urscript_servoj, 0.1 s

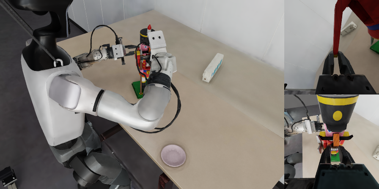R joints -65 -61 38 -7 65 38 34, 325 -15 185, 26 84 -49, 96 -29 0, 18. L joints -12 29 -10 -23 31 14 -12, 366 132 136, 96 -30 0, -16 -51 -84, 11. Camera -66 -547 624, 40 61 -69, 83 -56 0
servoj([-1.1346, -1.0617, 0.6598, -0.1219, 1.1287, 0.6591, 0.5880]) # right
rq_move(199) # right
servoj([-0.2032, 0.5072, -0.1832, -0.4022, 0.5454, 0.2466, -0.2083]) # left
rq_move(221) # left

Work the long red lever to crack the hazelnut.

servoj([-1.1342, -1.0630, 0.6661, -0.1253, 1.1202, 0.6603, 0.5830]) # right
rq_move(241) # right
rq_move(255) # left
